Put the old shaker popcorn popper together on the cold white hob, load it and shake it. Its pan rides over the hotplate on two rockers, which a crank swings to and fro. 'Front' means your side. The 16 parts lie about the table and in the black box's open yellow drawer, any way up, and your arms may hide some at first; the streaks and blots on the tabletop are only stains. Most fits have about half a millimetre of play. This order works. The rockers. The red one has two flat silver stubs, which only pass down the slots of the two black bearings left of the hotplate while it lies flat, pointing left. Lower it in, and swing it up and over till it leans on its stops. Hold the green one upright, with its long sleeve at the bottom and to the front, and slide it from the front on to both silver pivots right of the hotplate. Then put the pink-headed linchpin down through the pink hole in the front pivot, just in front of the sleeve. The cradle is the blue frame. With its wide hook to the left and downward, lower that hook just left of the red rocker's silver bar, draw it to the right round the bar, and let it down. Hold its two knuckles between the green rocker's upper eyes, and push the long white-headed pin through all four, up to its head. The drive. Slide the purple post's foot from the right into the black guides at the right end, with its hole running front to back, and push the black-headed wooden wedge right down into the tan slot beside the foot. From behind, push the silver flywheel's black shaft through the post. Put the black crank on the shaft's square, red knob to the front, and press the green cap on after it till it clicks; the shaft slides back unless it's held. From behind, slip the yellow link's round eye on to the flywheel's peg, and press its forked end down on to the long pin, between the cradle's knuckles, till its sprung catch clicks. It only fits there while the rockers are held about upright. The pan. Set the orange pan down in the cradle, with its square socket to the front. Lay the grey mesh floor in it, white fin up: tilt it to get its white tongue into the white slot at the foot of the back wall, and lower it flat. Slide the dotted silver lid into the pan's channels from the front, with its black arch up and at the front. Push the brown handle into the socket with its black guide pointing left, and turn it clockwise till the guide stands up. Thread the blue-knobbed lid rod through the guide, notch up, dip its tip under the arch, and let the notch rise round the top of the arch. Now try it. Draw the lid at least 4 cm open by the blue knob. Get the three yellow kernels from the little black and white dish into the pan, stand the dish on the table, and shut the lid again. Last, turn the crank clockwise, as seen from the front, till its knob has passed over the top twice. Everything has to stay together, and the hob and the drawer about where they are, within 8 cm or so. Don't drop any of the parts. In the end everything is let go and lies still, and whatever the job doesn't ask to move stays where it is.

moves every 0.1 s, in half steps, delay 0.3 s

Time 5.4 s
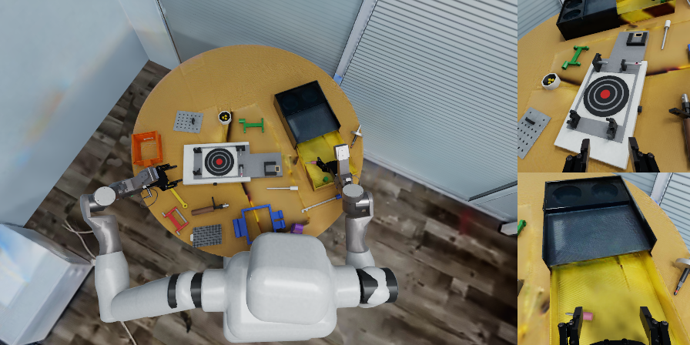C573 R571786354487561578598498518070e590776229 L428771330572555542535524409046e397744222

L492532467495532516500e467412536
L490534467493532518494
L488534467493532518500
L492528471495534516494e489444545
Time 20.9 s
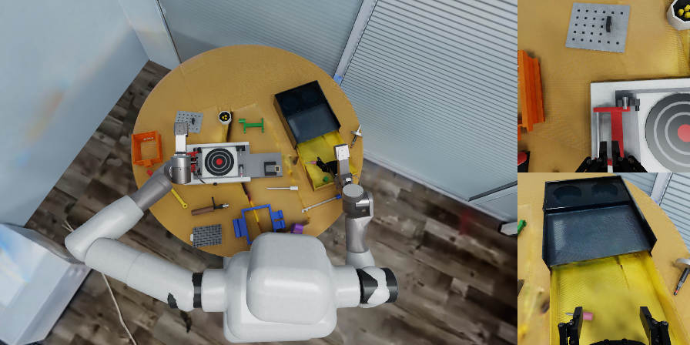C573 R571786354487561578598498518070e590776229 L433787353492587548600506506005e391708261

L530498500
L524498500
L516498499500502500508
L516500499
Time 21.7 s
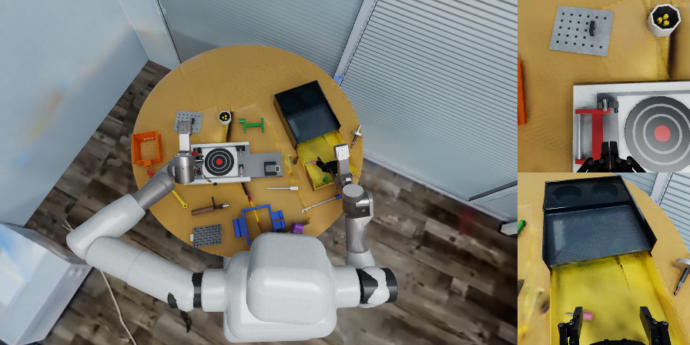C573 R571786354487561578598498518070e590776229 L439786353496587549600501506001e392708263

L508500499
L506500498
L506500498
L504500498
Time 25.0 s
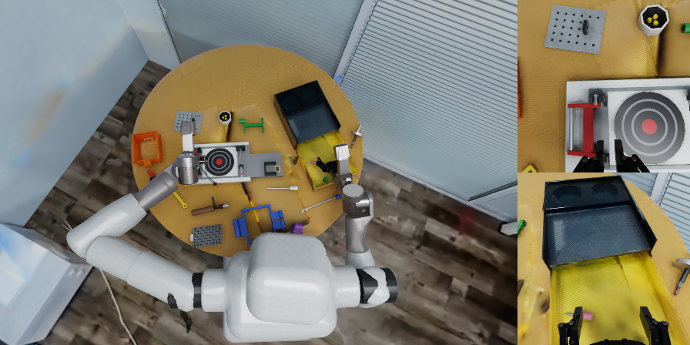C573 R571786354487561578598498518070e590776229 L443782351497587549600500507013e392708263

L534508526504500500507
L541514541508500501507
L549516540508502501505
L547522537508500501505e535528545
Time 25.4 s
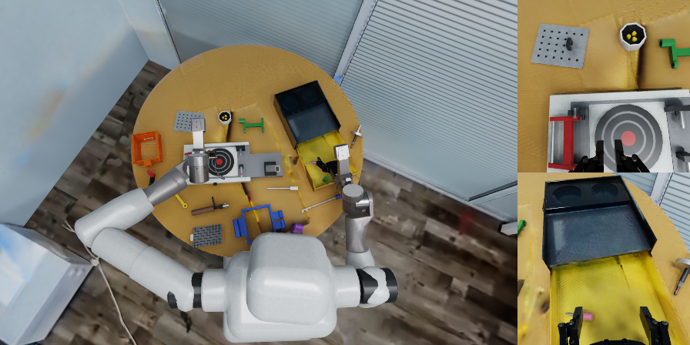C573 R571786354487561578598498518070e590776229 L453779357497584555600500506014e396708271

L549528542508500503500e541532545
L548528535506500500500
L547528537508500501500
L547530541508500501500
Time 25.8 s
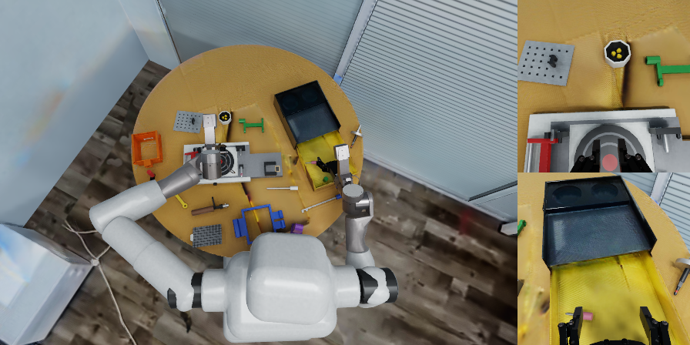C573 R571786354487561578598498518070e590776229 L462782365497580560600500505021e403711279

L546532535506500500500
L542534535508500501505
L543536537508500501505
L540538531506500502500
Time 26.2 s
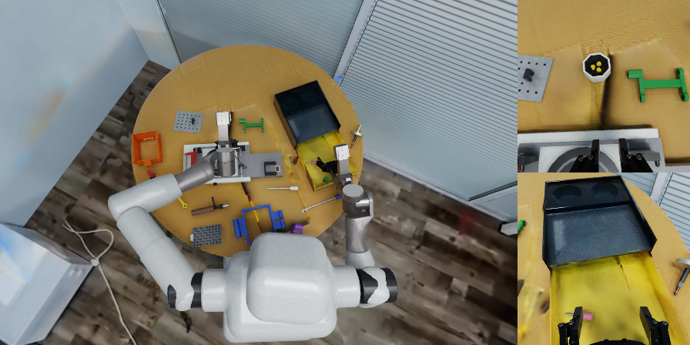C573 R571786354487561578598498518070e590776229 L472787373497576565600500505023e411716288

L523524520
L517522513
L515520517504500500500
L517522515
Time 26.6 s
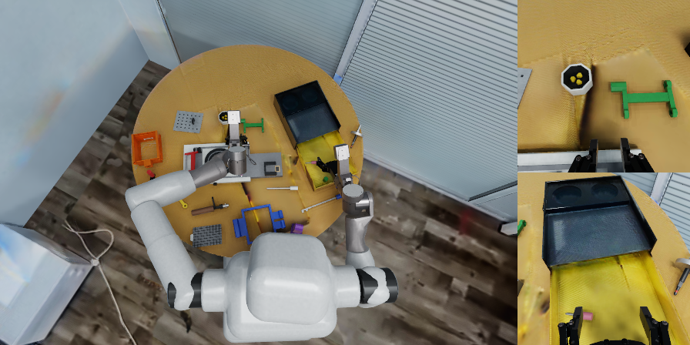C573 R571786354487561578598498518070e590776229 L480792380497573569600500505027e420721293

L513520511
L511514511502500500500
L507512511
L506514506
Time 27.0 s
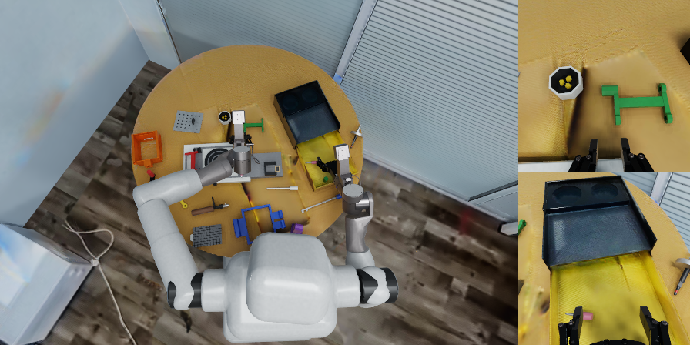C573 R571786354487561578598498518070e590776229 L484795382497571570600500504027e424723295

L507512509502500502500
L507512509
L506512504
L500506502
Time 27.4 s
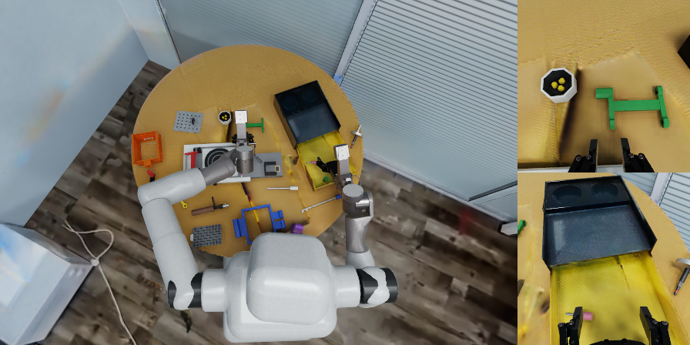C573 R571786354487561578598498518070e590776229 L486797385497570571600500504027e427724296

L498504502
L498502502
L498502502
L498502500
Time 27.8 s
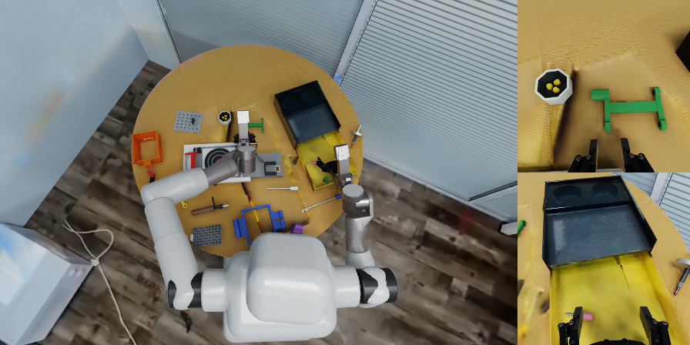C573 R571786354487561578598498518070e590776229 L487799385497570571600500504027e429725297

L496502500
L496502500
L496502500
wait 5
L501514510502500500495
L501526520502500498495
L499524514
L497518514
L501514516
L499516514
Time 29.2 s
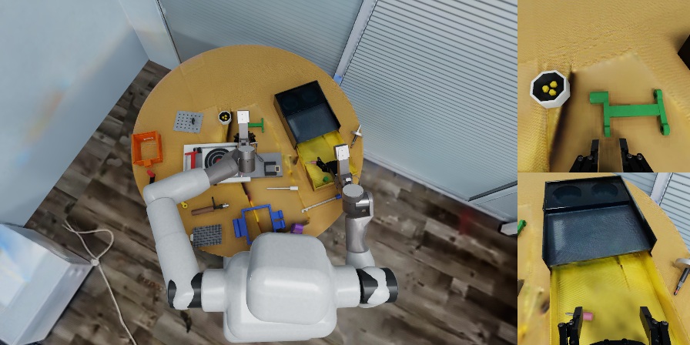C573 R571786354487561578598498518070e590776229 L487802388497569572600500504023e430726297

L497510508
L499510508500500500493
L499510510500500500493
L499510510
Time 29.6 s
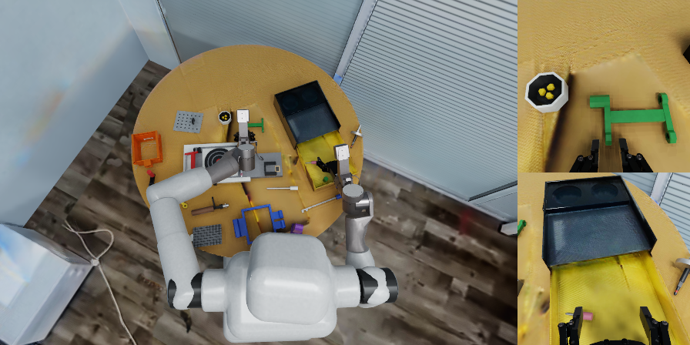C573 R571786354487561578598498518070e590776229 L487804390497569572600499504023e432728297

L499508508500500502495
L499508508
L500506506500500500485
L500504502500500500487
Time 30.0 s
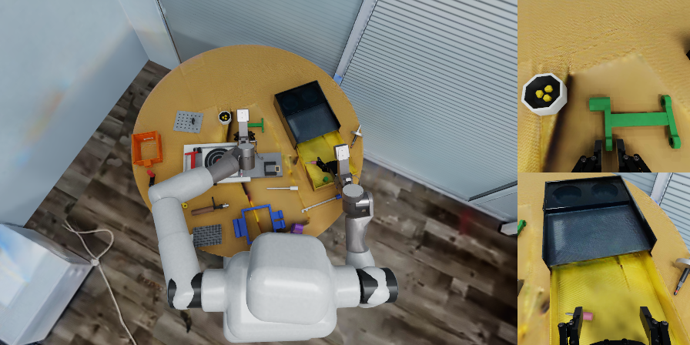C573 R571786354487561578598498518070e590776229 L487806392497569572600500504016e433728298

L500500502500500500493
L500500500500500500493
L500502500500500500493
hold
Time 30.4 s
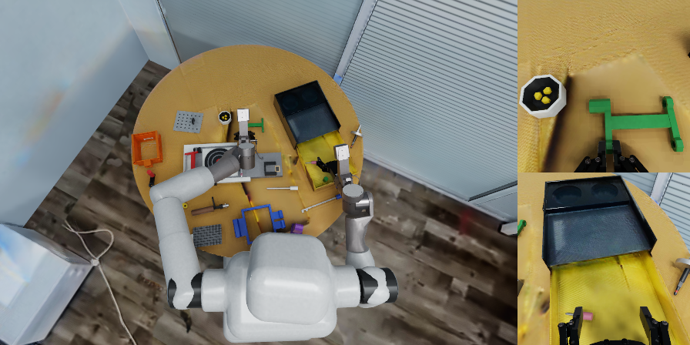C573 R571786354487561578598498518070e590776229 L487807393497569572600500504008e434729298

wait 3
L500480500502500502493
L500458498504502502493
L502436496512504507493
L500426494517506511493
L505426486523510516493
L501426484527512518493e473490490
L503436482529514520493e475496490
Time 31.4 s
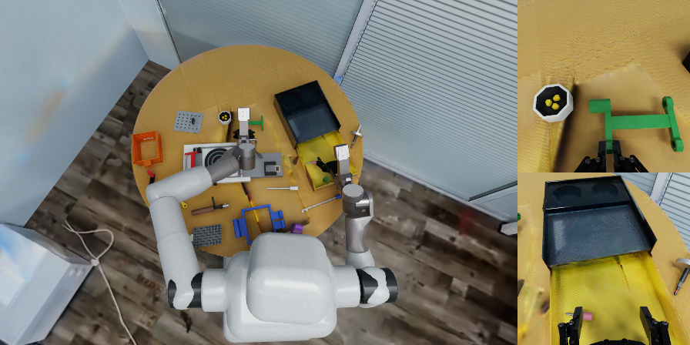C573 R571786354487561578598498518070e590776229 L487799392495565576600504503008e431726298

L503444480527512520493
L504450478527514520493
L501448482529514520493
L497456482527512520493
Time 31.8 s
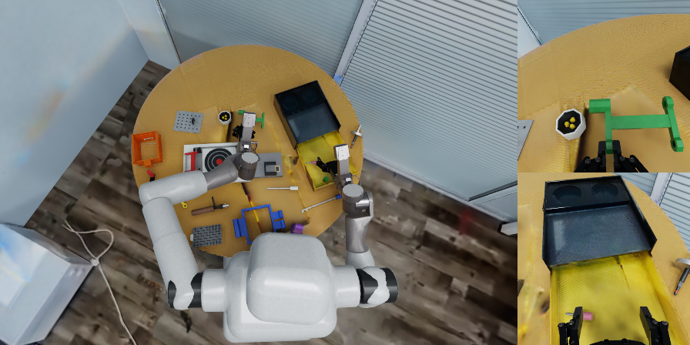C573 R571786354487561578598498518070e590776229 L487785389494548587598518497008e427723296

L499458480527514522493
L499460480527514522493
L499462480527514522493e481508487
L499462482527514522493e479514484
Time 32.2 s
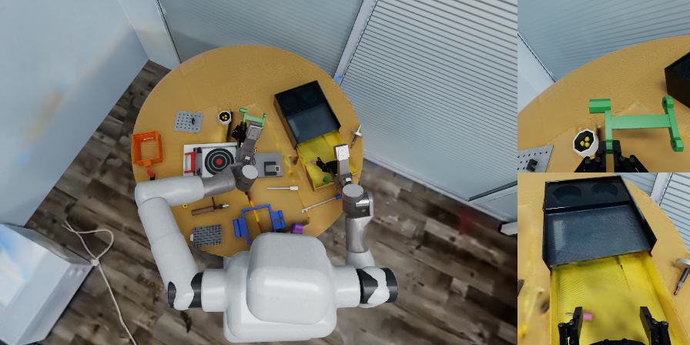C573 R571786354487561578598498518070e590776229 L487775386497529596594534492008e424721295

L495470480525512520493
L497470480525512520493
L497470480525512522493
L497468482526514524493e473514478
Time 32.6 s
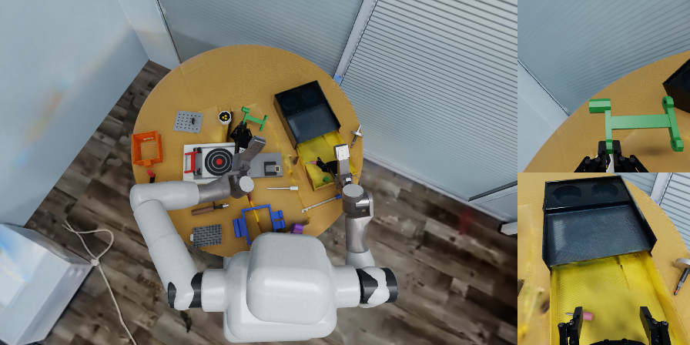C573 R571786354487561578598498518070e590776229 L487766382505509599586550491008e420722293

L497470484526514524493e468520472
L491478483523510520493
L493474483525512522493
L493476483526514524493e474506476
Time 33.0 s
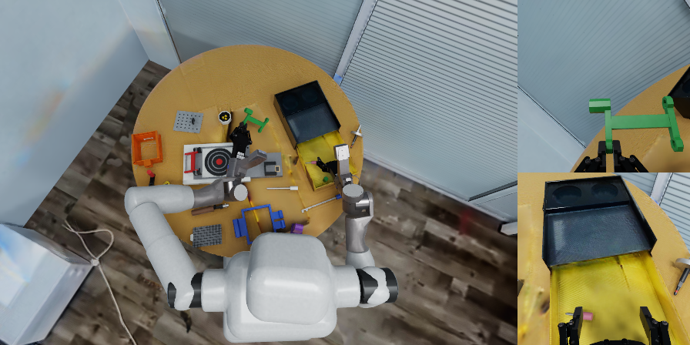C573 R571786354487561578598498518070e590776229 L488760378514493599577564494008e417722291

L493476485524512524493e470510472
L489482485523510522493
L493476485525512522493
L493480485524514524493
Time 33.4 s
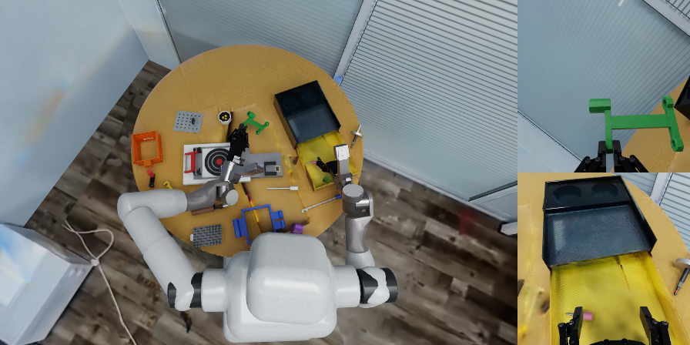C573 R571786354487561578598498518070e590776229 L489754374529477593563577500008e412723287

L493480485526514526493e474502474
L493482485524512526493e472508470
L487484487522510524493
L493482485524512524493
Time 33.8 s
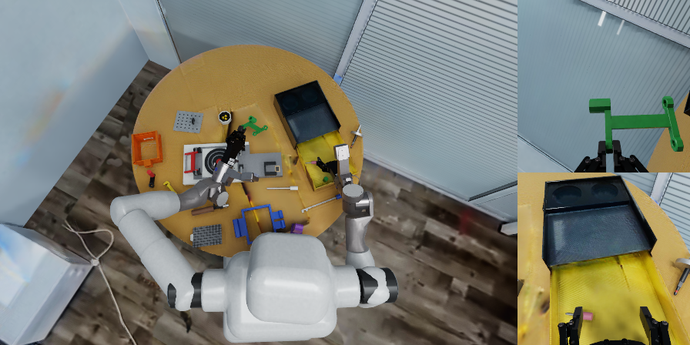C573 R571786354487561578598498518070e590776229 L489750369544467584550586508008e409722284

L493484487524514524493
L495486486524514524493e483494483
L493486485524514526493e481496481
L491488487522512524493
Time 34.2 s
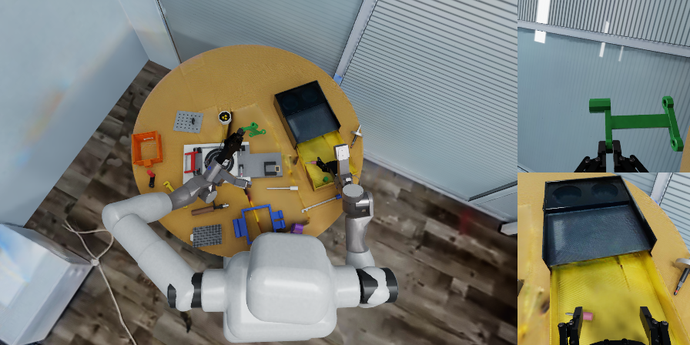C573 R571786354487561578598498518070e590776229 L489748365558463573535592519008e405721280

L493488487524512526493
L495490486524514526493
L493492487524514526493
L495494488524512526493e489492487
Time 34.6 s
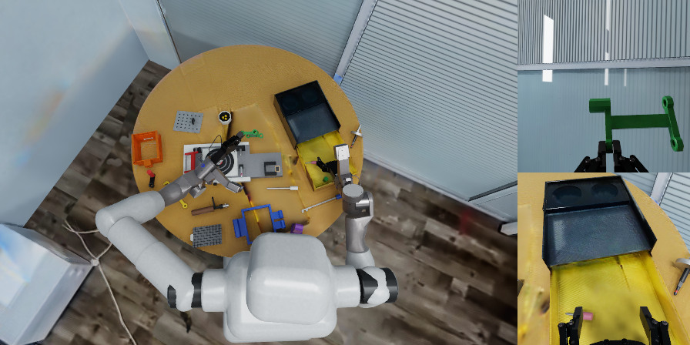C573 R571786354487561578598498518070e590776229 L489747361572464559521593531008e402719278

L495494486522512526493e487496485
L493494487522512524493
L495496488522514526493
L495498486522514526493
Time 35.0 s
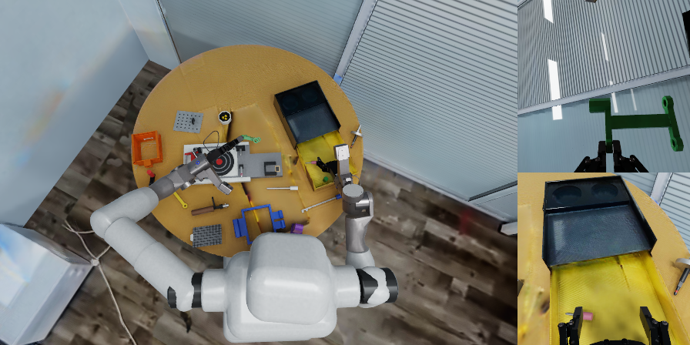C573 R571786354487561578598498518070e590776229 L489747357585471545507589545008e401716277

L495500486522514526493
L495502486524512526493
L495502486524512528493e493488491
L497504484522514528493e493490489
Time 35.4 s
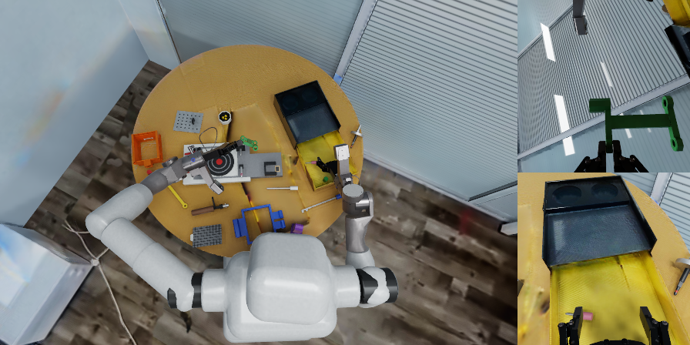C573 R571786354487561578598498518070e590776229 L489748353592480533497583556008e400713276

L495502488522512526493
L497504488522512526493
L497508486522514526493
L499510482522514526493
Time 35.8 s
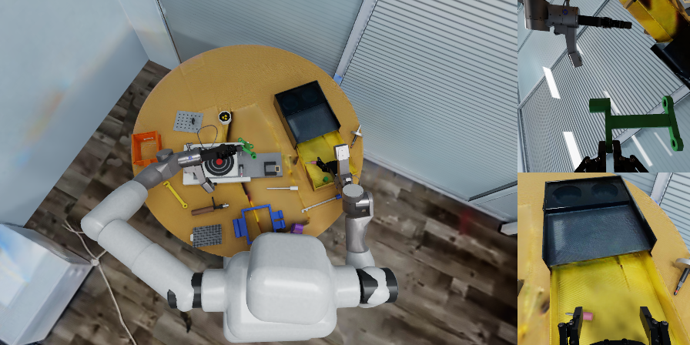C573 R571786354487561578598498518070e590776229 L488751349598496521488571569008e399710275

L499512482522514528493
L499514482522514528493
L501516484522514526493
L501518482520514525493
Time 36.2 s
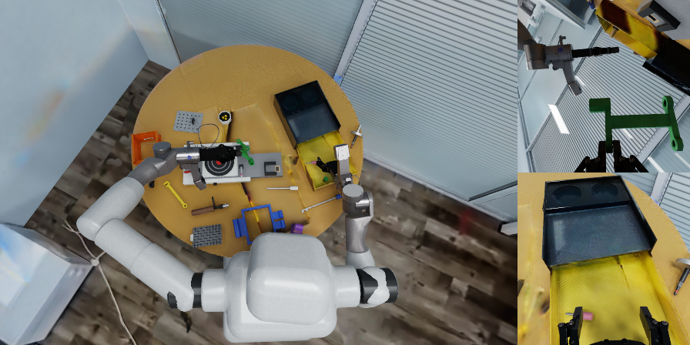C573 R571786354487561578598498518070e590776229 L488755345598515511482555582008e398705275

L501520480520514527493
L501522480522514528493e495488492
L501524480522514528493e495492492
L503526482520514525493
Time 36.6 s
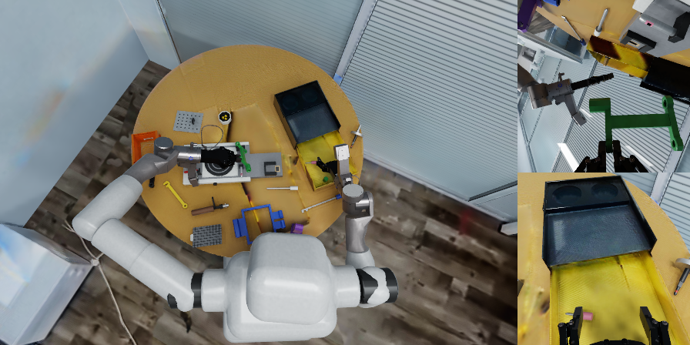C573 R571786354487561578598498518070e590776229 L487760342595532505481540590008e398701274

L503530482520516525493
L501538480520514525493
L503536482517512521493
L505528484511510515493
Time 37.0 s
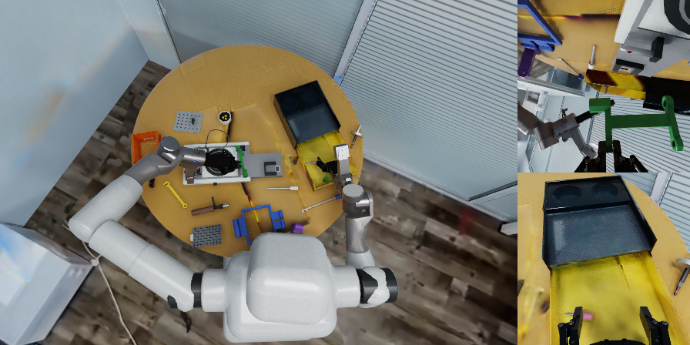C573 R571786354487561578598498518070e590776229 L486768337585553502485520597008e398699273

L503524488509508513493
L503520490509506511493
L503516492507504509493e496508498
L502512494506504506493e496510498
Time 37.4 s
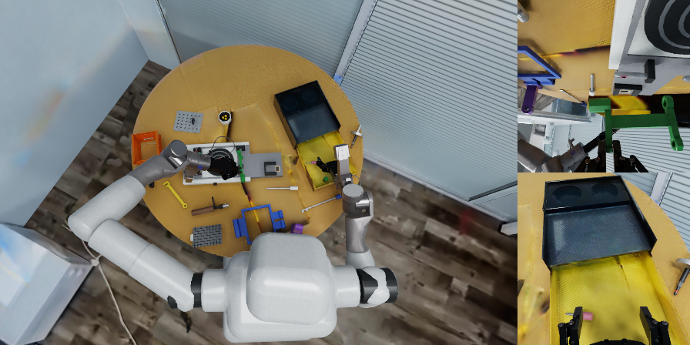C573 R571786354487561578598498518070e590776229 L486775334577564503490508599008e398697273

L504508494504504504493
L504508496504504504493
L504510496504504504493
L502512494504504504493
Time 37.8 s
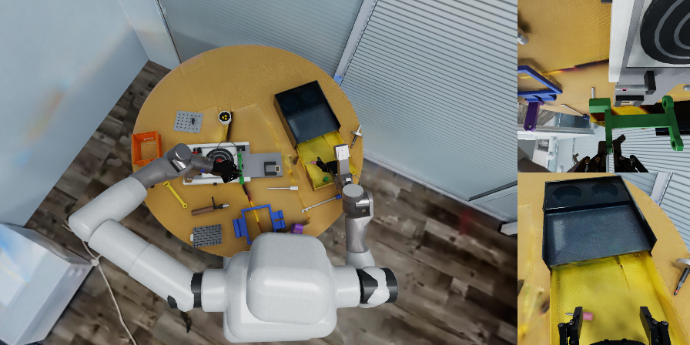C573 R571786354487561578598498518070e590776229 L486780333572569503492503600008e398697273

L502506494
L504500496
hold
hold
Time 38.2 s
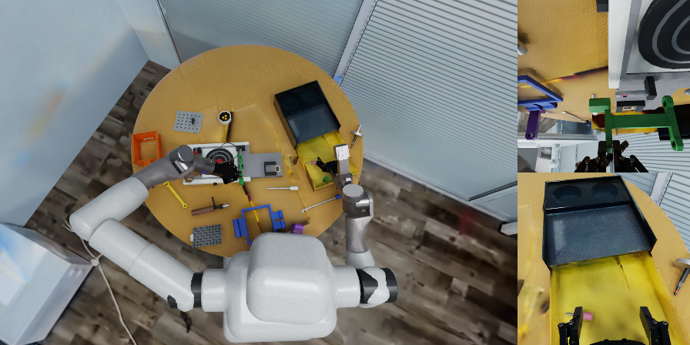C573 R571786354487561578598498518070e590776229 L486782333570571504494500600008e398698274

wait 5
L500506502
L498512502
L496516502500498502493
L496516502
L496514504
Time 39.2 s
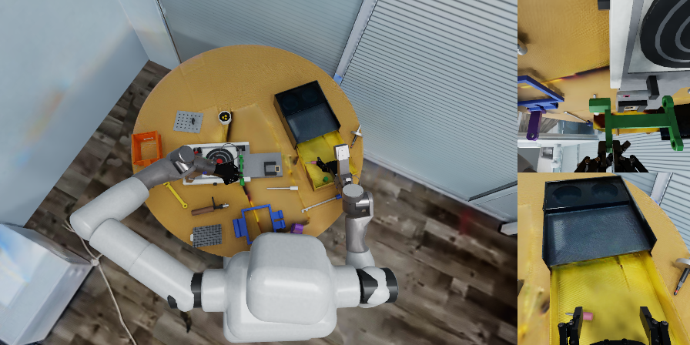C573 R571786354487561578598498518070e590776229 L487782332570571503495500600008e398698274

L495512508
L495508508
L498504504
hold
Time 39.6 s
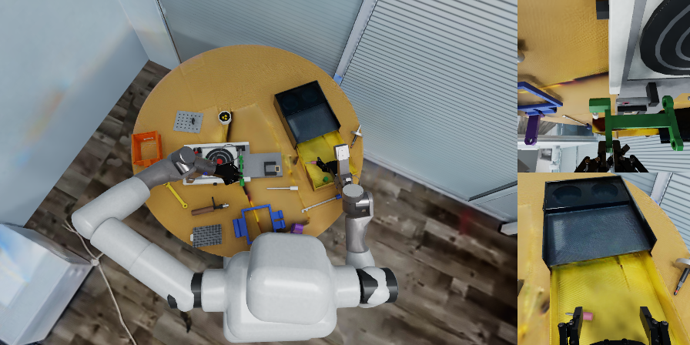C573 R571786354487561578598498518070e590776229 L487784332570571504495500600008e399698274

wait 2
L498502502
L500502506
L499500508
L499500508
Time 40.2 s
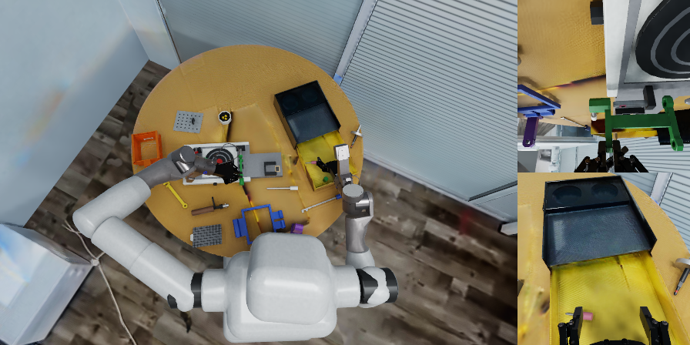C573 R571786354487561578598498518070e590776229 L486785334570572504494500600008e399699275

L499500512
L499500514
L499498510
L500500506
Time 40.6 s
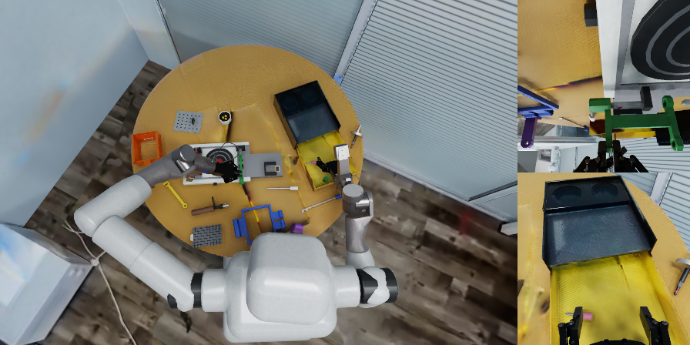C573 R571786354487561578598498518070e590776229 L486786335570572504494500600008e400699276

L500500506
L500500506
L500500506
L500500506
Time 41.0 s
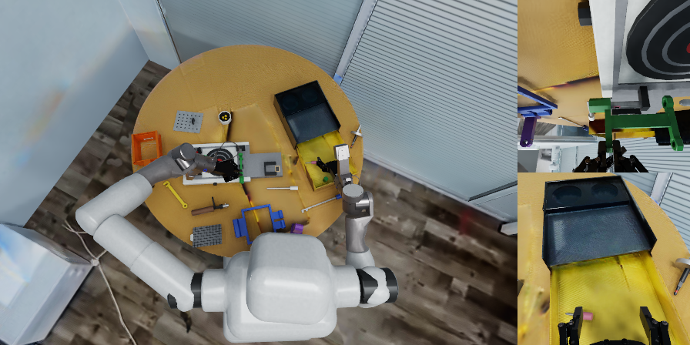C573 R571786354487561578598498518070e590776229 L486786336570572503495501600008e401699277

L498500506
L498500506
L500500506
L500500506
L498500506
L498500506
L498500506
L499500514
L498500522
L496500530
L496500534
L496500526
L496500526
L494500528504496500493
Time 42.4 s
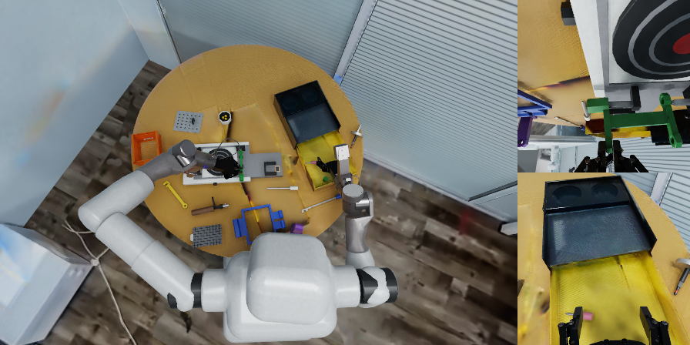C573 R571786354487561578598498518070e590776229 L486785339570571503495501600008e402699279

L492500530504496500493
L492500530504496500493
L492500530504494502493
L490500529504494502493
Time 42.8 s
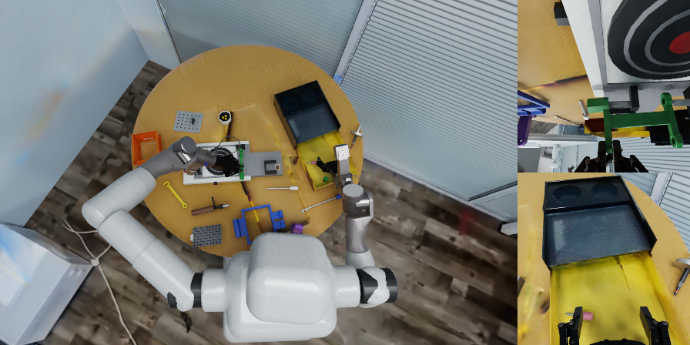C573 R571786354487561578598498518070e590776229 L487785340570571501496502600008e404700281

L490500529504496502493
L490500525504496502493
L490500521504496502493
L491500517504496500493
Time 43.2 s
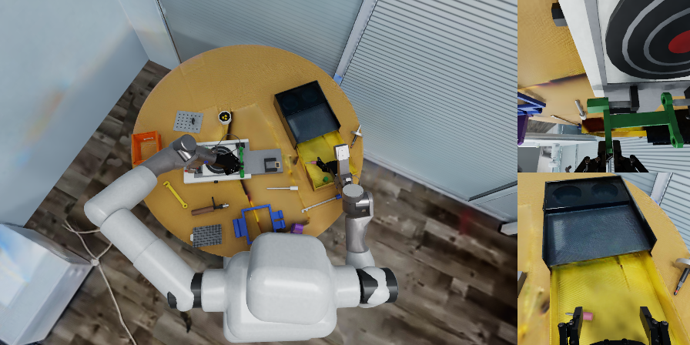C573 R571786354487561578598498518070e590776229 L487785343571571502496502600008e405700282

L489500517504496500493
L489500517504496502493
L491500517504496502493
L491500517504494502493
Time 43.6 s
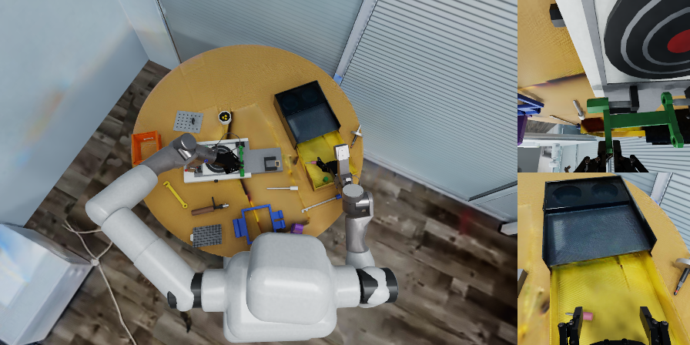C573 R571786354487561578598498518070e590776229 L487786343571571502496502600008e405700283

L491500517504494502493
L491500517504496502493
L491500517
L491500517
L491500517504496502493
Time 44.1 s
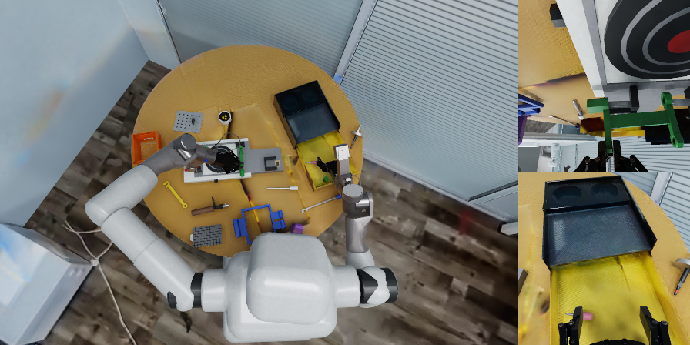C573 R571786354487561578598498518070e590776229 L487786343571571502496501600008e405700283

L491500517504496502493
L491500511504494502493
L494500506504494502493
L494500504504494502493
L496500498
L498500494502496500493
L499500492
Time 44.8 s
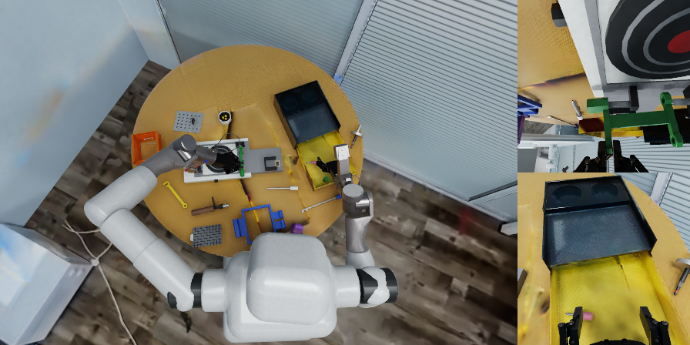C573 R571786354487561578598498518070e590776229 L487786343570571504494501600008e405700282

L499500492
L498500494
hold
hold
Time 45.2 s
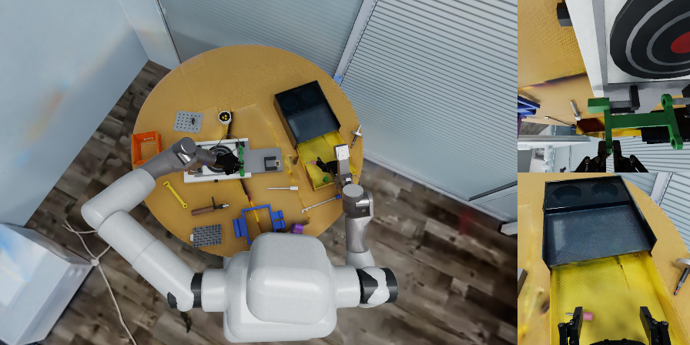C573 R571786354487561578598498518070e590776229 L487785343570571506492499600008e403700280

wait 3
L500500504500496498493
L500500506
L499500508
L499500510
L499500512
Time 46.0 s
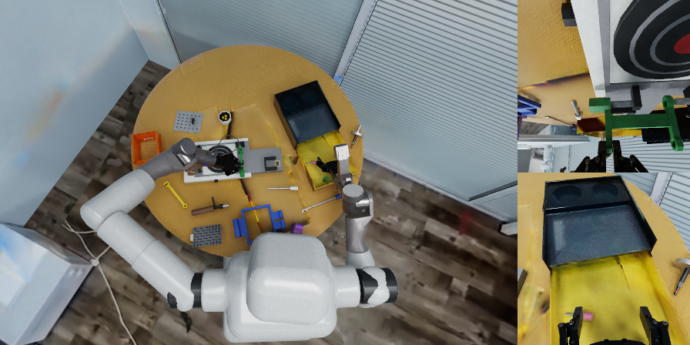C573 R571786354487561578598498518070e590776229 L487785343571571507491499600008e403700280

L499500512
L499500512
L499500512
L499500510
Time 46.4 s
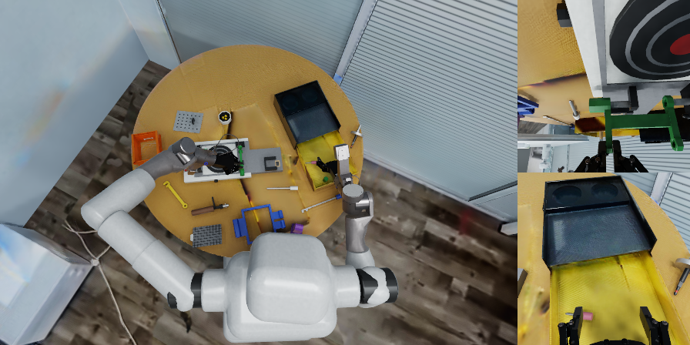C573 R571786354487561578598498518070e590776229 L486785344571570507491499600008e403700280

L499500508
L500500506
L500500504
hold
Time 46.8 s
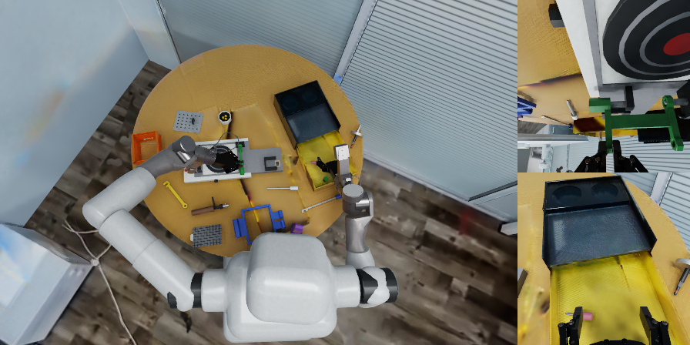C573 R571786354487561578598498518070e590776229 L486785345571570507491500600008e404700281

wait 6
L499500510
L499500514
L499500510
L499500510
L499500512
